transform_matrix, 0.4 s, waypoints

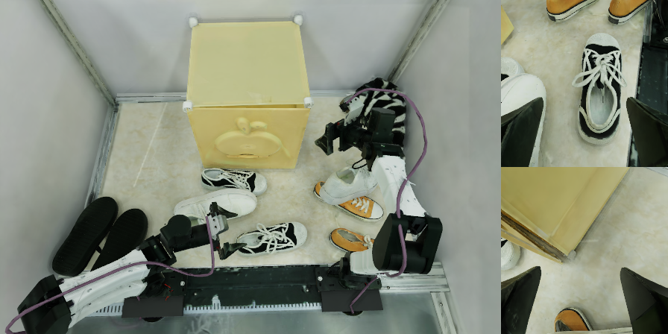R 408 -263 213, 71 53 -46, 53 -83 -14, 86. L 131 33 146, 27 -95 -18, -96 -27 -1, 86. Camera -113 4 996, 47 -1 -88, -3 -100 0
right matrix: 0.456 0.534 0.712 0.408 0.149 -0.835 0.530 -0.263 0.877 -0.136 -0.460 0.213; gripper: 0.086
left matrix: 0.036 -0.963 0.267 0.131 -0.180 -0.270 -0.946 0.033 0.983 -0.014 -0.183 0.146; gripper: 0.086

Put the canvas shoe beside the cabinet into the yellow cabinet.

right matrix: 0.270 0.758 0.594 0.416 0.196 -0.647 0.737 -0.258 0.943 -0.082 -0.323 0.226
left matrix: -0.001 -0.982 0.189 0.114 -0.180 -0.186 -0.966 0.017 0.984 -0.035 -0.177 0.116
